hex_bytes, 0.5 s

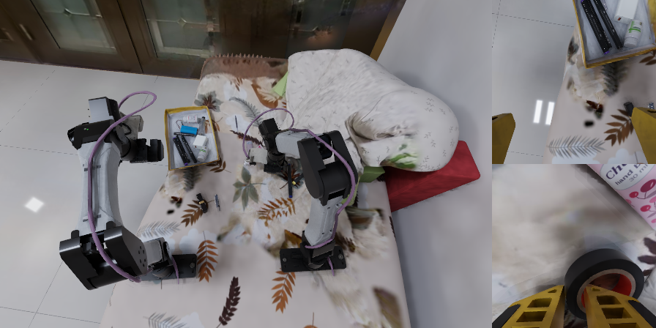R 108 848 530, 2 97 23, 19 -23 95, 15. L -308 634 438, -1 89 45, 100 -2 7, 94. Camera 868, 0 84 54, 100 0 0

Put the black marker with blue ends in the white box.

7FC8087E57F17EC7E2B7780080080080080080000D
